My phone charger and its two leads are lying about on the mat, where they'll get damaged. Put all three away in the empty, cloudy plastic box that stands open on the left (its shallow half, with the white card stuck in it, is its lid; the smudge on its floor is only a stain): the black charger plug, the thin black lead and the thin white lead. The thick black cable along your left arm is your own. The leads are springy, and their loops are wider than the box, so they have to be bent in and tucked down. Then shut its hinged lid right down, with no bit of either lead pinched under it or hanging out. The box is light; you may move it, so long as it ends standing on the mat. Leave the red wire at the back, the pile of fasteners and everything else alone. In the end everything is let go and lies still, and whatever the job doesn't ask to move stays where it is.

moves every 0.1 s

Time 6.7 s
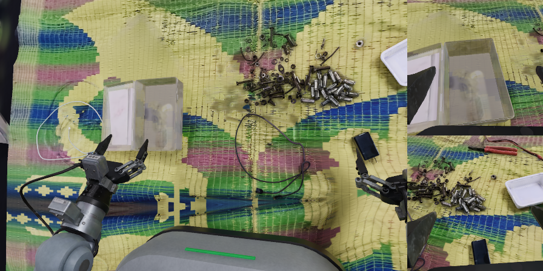C570 R537660253478559578596501526102e566564121 L401659254507559580599501490101e378581111

L485503501498502502460
L471506502496503503460
L461507505496503504460
L476504503498502503460
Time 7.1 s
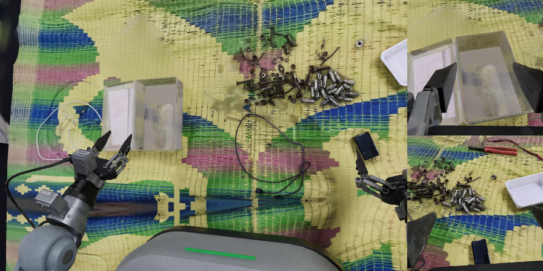C570 R537660253478559578596501526102e566564121 L392661255508563577599504486054e372581113

L475505503497502503460
L470507502496503503471
L460506505496503505487
L475505502497501503500
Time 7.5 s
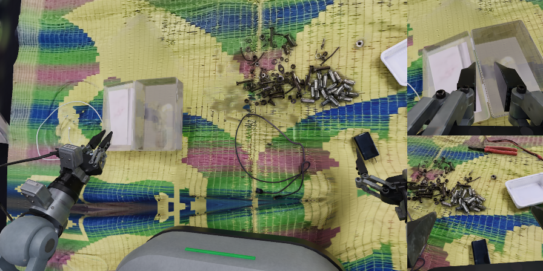C570 R537660253478559578596501526102e566564121 L380663256508567574598508482020e364580117

L475504503497502503500
L470507502496503503500e475494512
L460507505496503505500
L476506502497502503500
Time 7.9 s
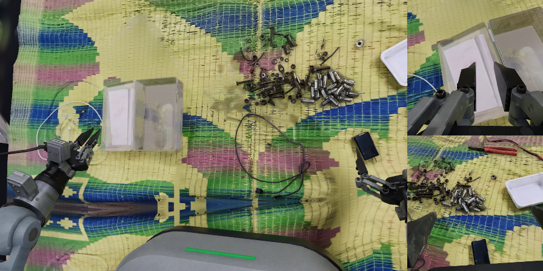C570 R537660253478559578596501526102e566564121 L369665257508571570597511477019e356578122

L475505502497502502500
L470507502496503502500
L459507504496503505500
L475505502497501503500
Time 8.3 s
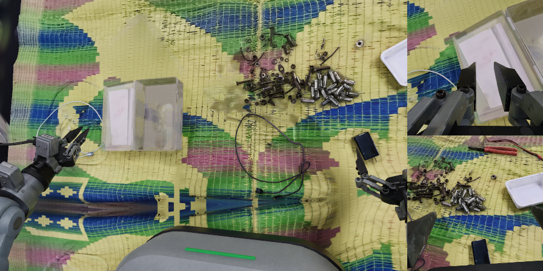C570 R537660253478559578596501526102e566564121 L358668258508575566595514472019e349576126

L476505502497501503500
L470506502496503503500
L460507504495503504500e475488519
L474504503497501503500e483491513
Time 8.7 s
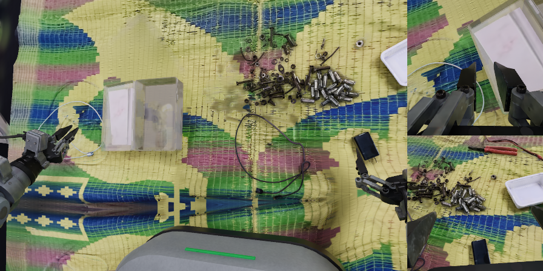C570 R537660253478559578596501526102e566564121 L347670259507578562593517468019e342573132

L476504502498502503500
L471507502496503503500
L461508503495503504500
L475504503498502502500
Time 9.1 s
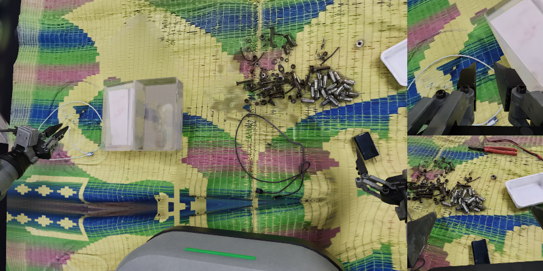C570 R537660253478559578596501526102e566564121 L336672261506581558591519463019e336570138

L475505502498501502500
L469507502496503503500
L461507504495503505500
L475505501497502503500
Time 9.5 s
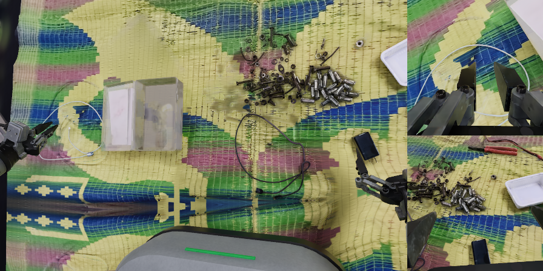C570 R537660253478559578596501526102e566564121 L324674262505584554589521459019e331568145

L477506501497502502500
L470508501496503503500
L461507504496503504500
L476505501497501502500
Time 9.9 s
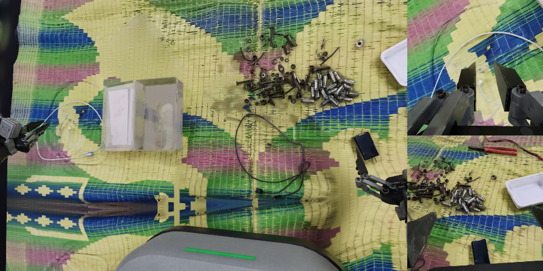C570 R537660253478559578596501526102e566564121 L313676263504587550586522455019e328566152

L475506501497501503500
L471509501495503503500
L463509503495504504500
L463512503495504505500
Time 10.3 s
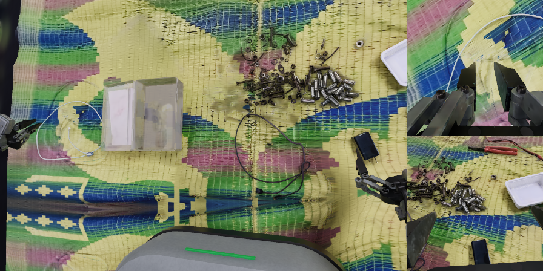C570 R537660253478559578596501526102e566564121 L302680265502590544583523449019e325565160

L464516501495503505500
L470514502496502504500
L472518502495503504500
L474523503495504504500
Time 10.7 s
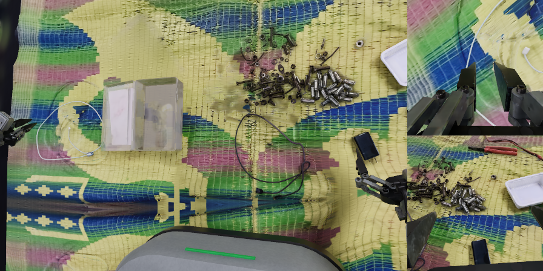C570 R537660253478559578596501526102e566564121 L290686266498593538578525442019e326570170

L479520502496502503500
L481522502496502503500
L482524502495503503500
L485524501496502503500
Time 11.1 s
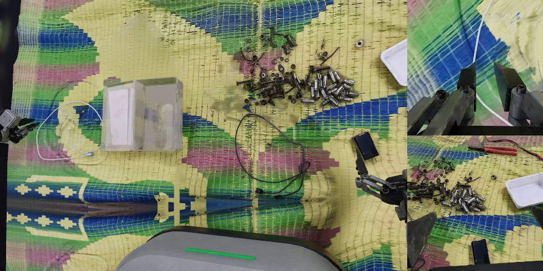C570 R537660253478559578596501526102e566564121 L283696266495595532573525437019e329577180

L490512501
L492511500498500501500
L491512501497502502500
L493512501498501501500
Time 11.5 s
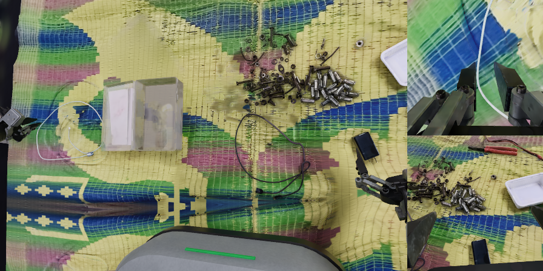C570 R537660253478559578596501526102e566564121 L279701267493595529571525435019e332580187

L494509500498501501500
L494508499
L496507500499500501500
L496507499
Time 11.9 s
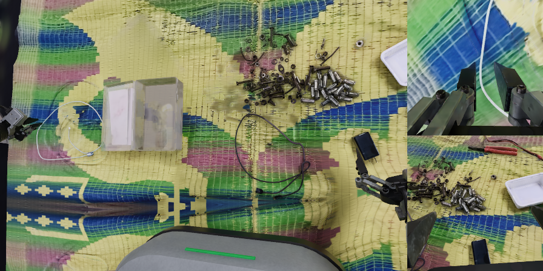C570 R537660253478559578596501526102e566564121 L277704267492596527570525434019e334582192

L496507500499501501500
L496507500
L497504500
L498502499
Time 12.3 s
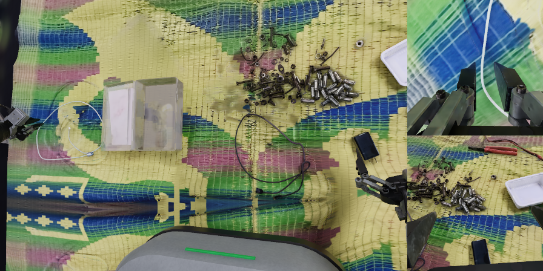C570 R537660253478559578596501526102e566564121 L276706267491596527570525433019e335583196

hold
hold
hold
L501503502499501500500
L502506503
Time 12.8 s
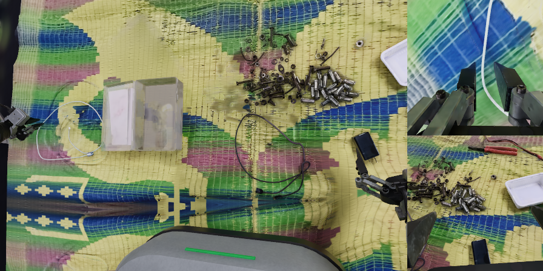C570 R537660253478559578596501526102e566564121 L276706267491596526569525432019e336583198

L502505503
L500505501
L499506501
L501506502500501501500
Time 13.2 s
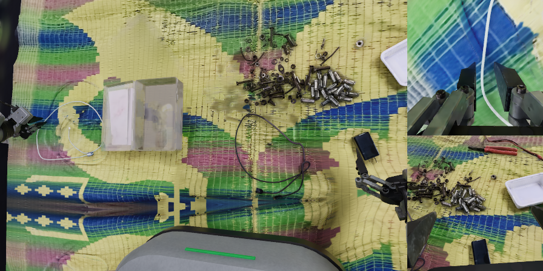C570 R537660253478559578596501526102e566564121 L277709268491596526569525432019e338584202

L500504501
L500504500
L500504500
L500503499
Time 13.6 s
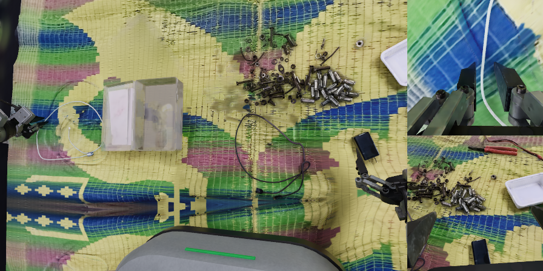C570 R537660253478559578596501526102e566564121 L277710269491596526568525431019e340585205

L499503499
L500504499e506500514
L501505498
L500500500
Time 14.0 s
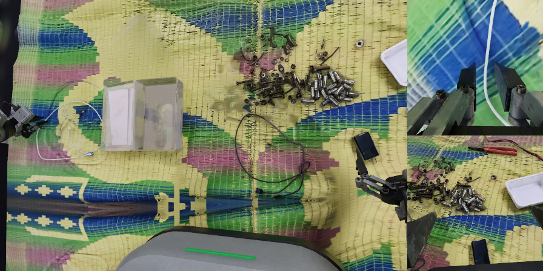C570 R537660253478559578596501526102e566564121 L276710269491596527568526431019e341584207

hold
hold
hold
L500502499
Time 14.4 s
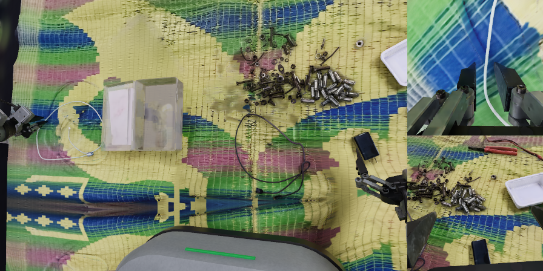C570 R537660253478559578596501526102e566564121 L276710269491596526568525431019e341584208

L500502500
L500502499
L501502499
L501502499
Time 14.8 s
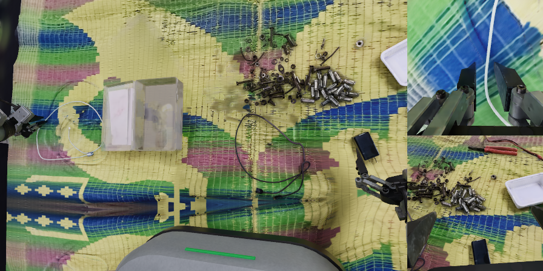C570 R537660253478559578596501526102e566564121 L276710269491596526568525431019e342584210

L501502499
L501502499
L501502499
L501502499
L501502499
L501503499501500500481
L501504499501500500481
L501504498500500500490
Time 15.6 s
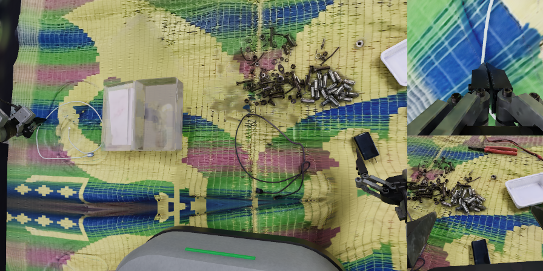C570 R537660253478559578596501526102e566564121 L276711269491596527568526431002e342584210

L499502499
L499502499
hold
hold
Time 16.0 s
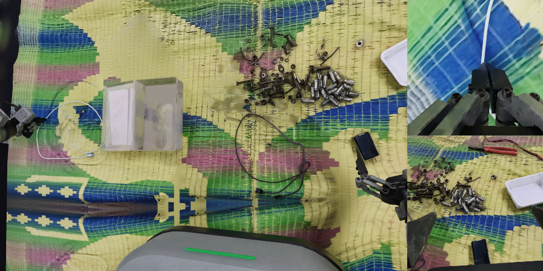C570 R537660253478559578596501526102e566564121 L276711269491596527568526431002e343584212

hold
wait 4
L501496499500503501499
L502490499501506501499
L506473501501509501499
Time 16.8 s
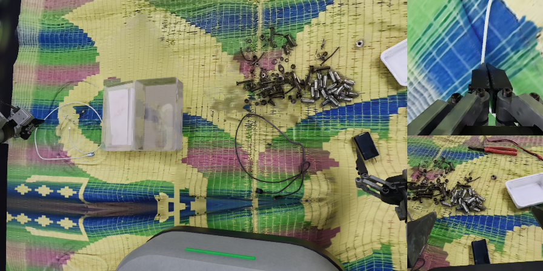C570 R537660253478559578596501526102e566564121 L276708268491596527565526429002e338583201

L509460505502509501499
L510453508502511502499
L512454506502510502499
L512454505502509501499
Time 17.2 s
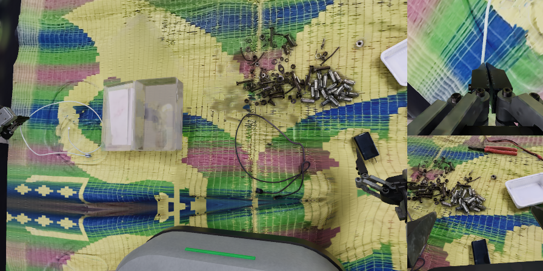C570 R537660253478559578596501526102e566564121 L278690269492595530555530422002e327572184

L511454503501509501499
L510454504501509501499
L510454504501509502499
L511452504501509502499
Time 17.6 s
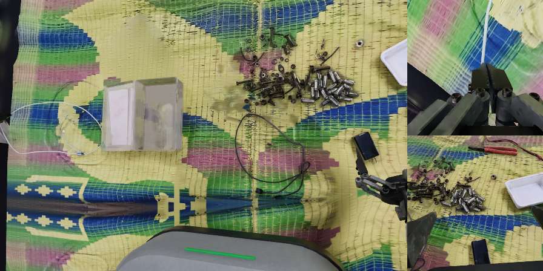C570 R537660253478559578596501526102e566564121 L281671270494594533545532417002e320554178

L513450504502509502499
L513449504501509502499
L515450502500510502499e499393542
L515451502500510502499
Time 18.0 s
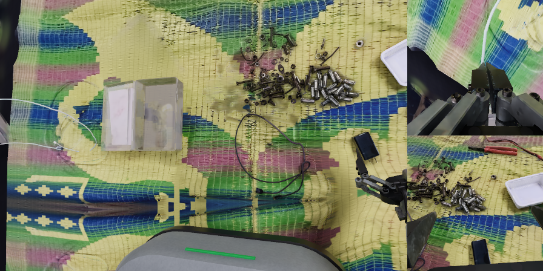C570 R537660253478559578596501526102e566564121 L286647275496592538535537414002e317521183

L511456493497510503499
L513457494498508501499
L512449503501508502499
L513447506502508502499
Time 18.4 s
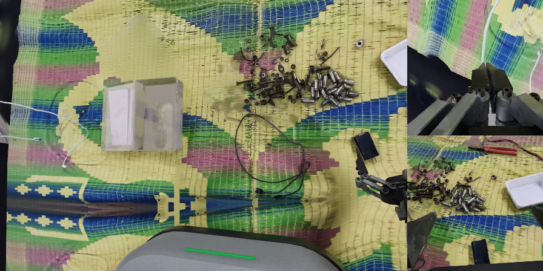C570 R537660253478559578596501526102e566564121 L290628274497593537523537410002e324497189

L513448505501507501499
L513448505501508501499
L512448506502508502499
L514450505502508502499
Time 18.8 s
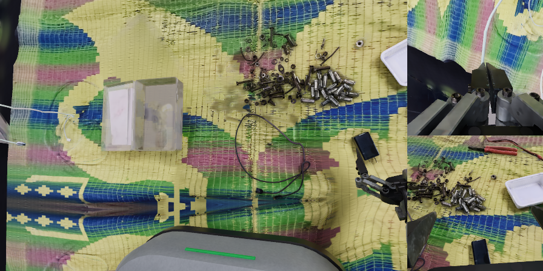C570 R537660253478559578596501526102e566564121 L295607276499592538512538408002e331483186

L517451506502508501499
L520455507502507501499
L522459507502507501499
L529464508501508501499
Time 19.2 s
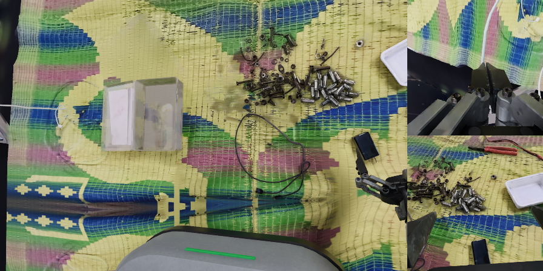C570 R537660253478559578596501526102e566564121 L302590277502592540502540408002e338473181

L532467509501509501499
L535473509502508501499e511489487
L535479509502507501499e509491487
L530485507501506501499
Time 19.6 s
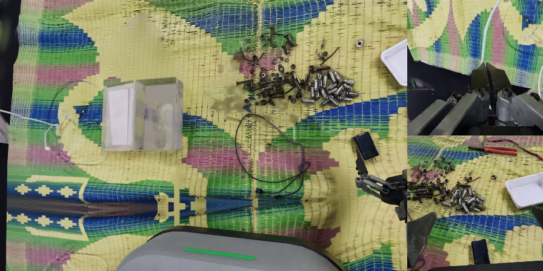C570 R537660253478559578596501526102e566564121 L315580280504591541492541409002e343468177

L529488507501505501499
L533490507501506501499
L535491507501506501499
L535493508502505501499
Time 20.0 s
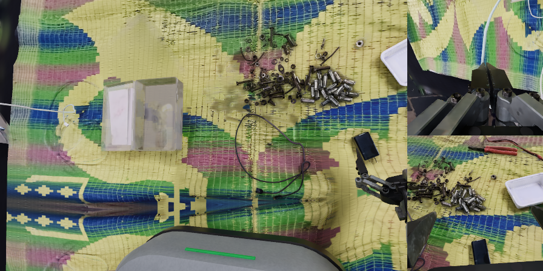C570 R537660253478559578596501526102e566564121 L327577282505591541484542410002e346465176

L537495508502505500499
L540496507501506500499
L526496505500504500499
L526497505500504501499e501499499
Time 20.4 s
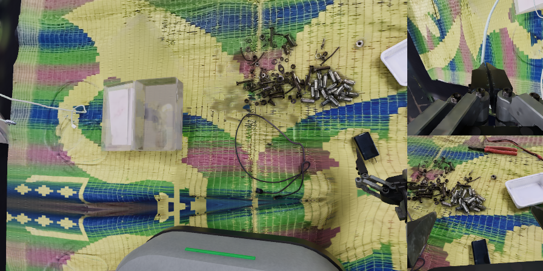C570 R537660253478559578596501526102e566564121 L339575284507591542479542412002e349463176

L531498506501505501499e501499500
L540497507501506500499
L525497504501504500499
L526498504501504501499
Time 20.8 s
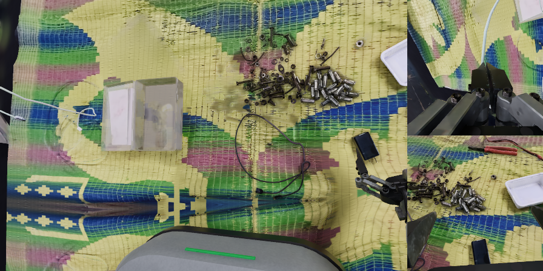C570 R537660253478559578596501526102e566564121 L350574286509590543473543414002e350462177

L532498506501505501499
L540497507501506501499
L525499504500503500499
L526499504500504500499e499500505
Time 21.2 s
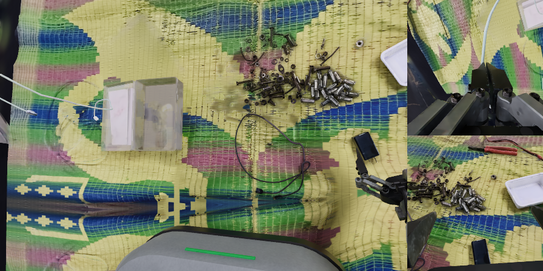C570 R537660253478559578596501526102e566564121 L362574288510590543468544416002e352461179

L531499506501505501499e500500507
L537499506501506501499
L537501505500507501499
L538501506501508501499
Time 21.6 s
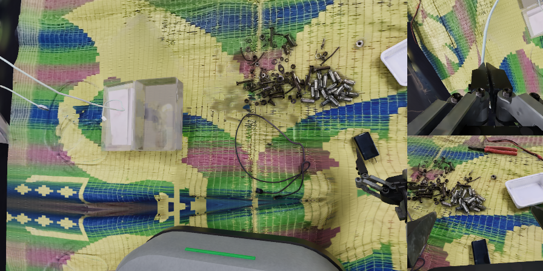C570 R537660253478559578596501526102e566564121 L375573290512589543461544419002e353460182

L527501505501505501499
L526502504500505501499
L528502505500505501499e501500512
L528501504501505501499e500501511
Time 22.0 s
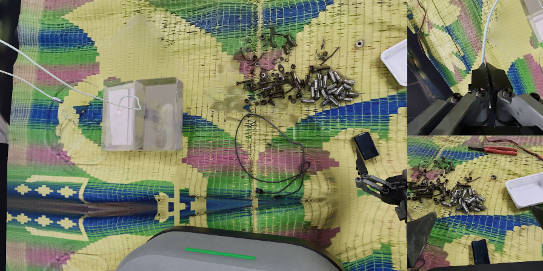C570 R537660253478559578596501526102e566564121 L385574292513589543455544422002e355459187

L518501502500504500499
L514501501500503500499
L514501503501503500499
L515500503501503500499
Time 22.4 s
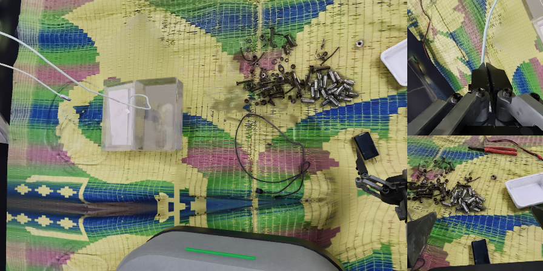C570 R537660253478559578596501526102e566564121 L391574293515589543451545425002e356459189

L512501501
L510501501500502500499
L510501501
L510500501500502500499
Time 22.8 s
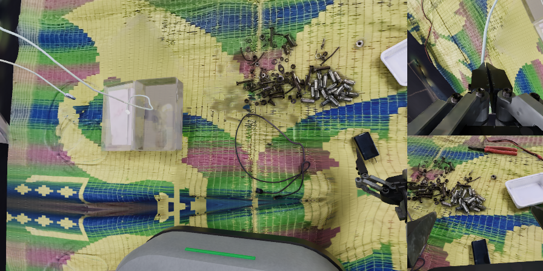C570 R537660253478559578596501526102e566564121 L394574293515589543450544426002e357459191

L510500502
L508501502500502500499
L505500501
L503499501
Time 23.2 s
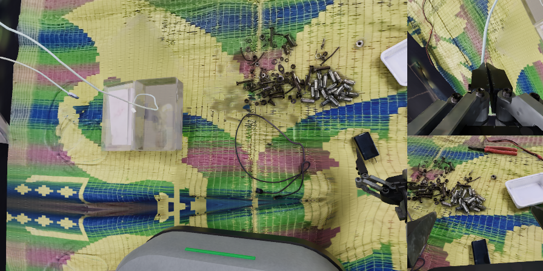C570 R537660253478559578596501526102e566564121 L396575294516589542449544427002e357458192

L502499501
hold
hold
hold
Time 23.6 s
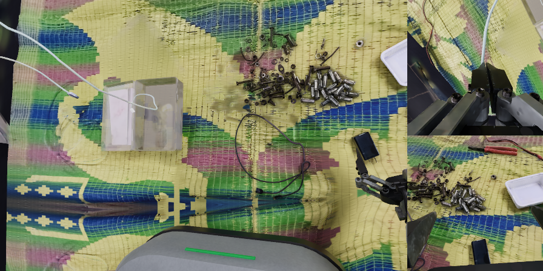C570 R537660253478559578596501526102e566564121 L397574294516589542448544427002e357458192

hold
hold
hold
hold
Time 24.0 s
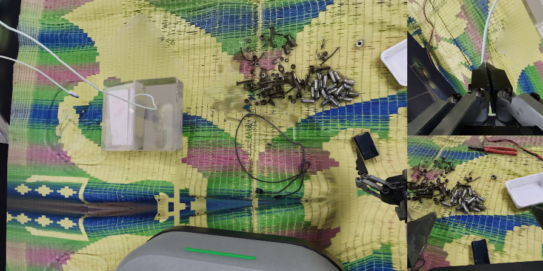C570 R537660253478559578596501526102e566564121 L397574294516589543448544427002e358458192

hold
hold
hold
hold
hold
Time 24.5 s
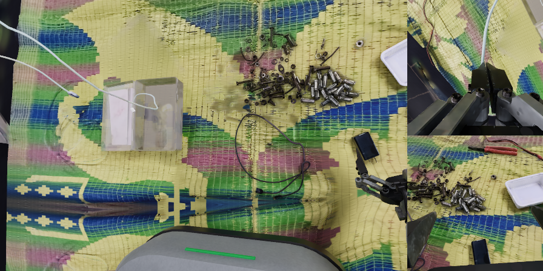C570 R537660253478559578596501526102e566564121 L397574294516589543448544427002e357458192

L489503495501503504499
L478506489502506508499
L473510485501508510499
L473512485500509510499
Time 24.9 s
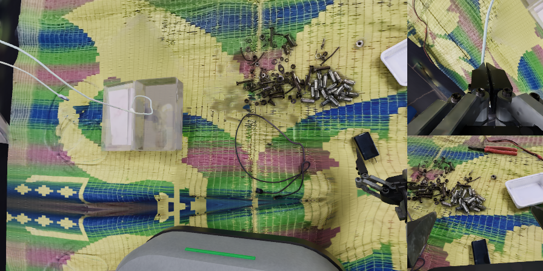C570 R537660253478559578596501526102e566564121 L388577291510590543436539434002e357458189

L472512485500508509499
L472512485499508509499
L478517487498507510499
L484521491497505510499e500501512
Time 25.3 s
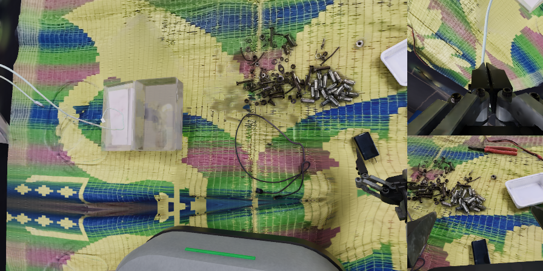C570 R537660253478559578596501526102e566564121 L378582287501591542424528442002e358458189

L498530495496501510499e508501532
L509534500495497510499
L511526498495499507499
L513524501496498507499
